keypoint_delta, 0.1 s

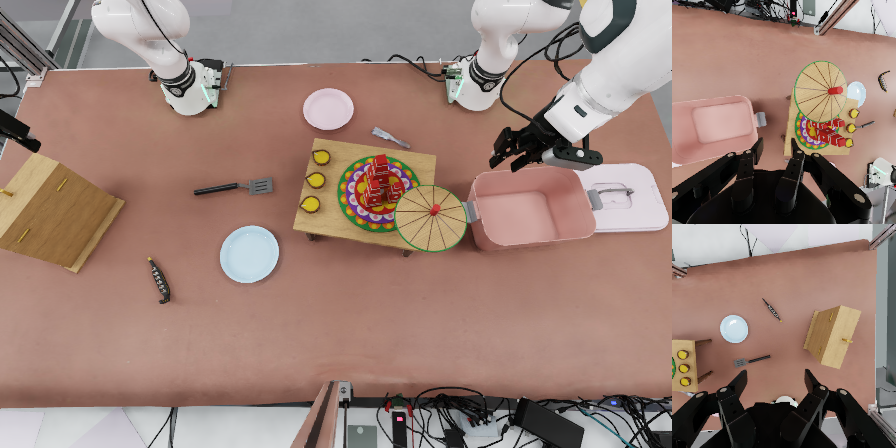R -614 532 353, 3 100 0, -99 3 12, 89. L 344 639 365, -26 97 -3, -96 -26 5, 48. Camera 1046, -2 94 34, 100 2 0

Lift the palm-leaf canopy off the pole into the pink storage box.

L442472466526511508519498501
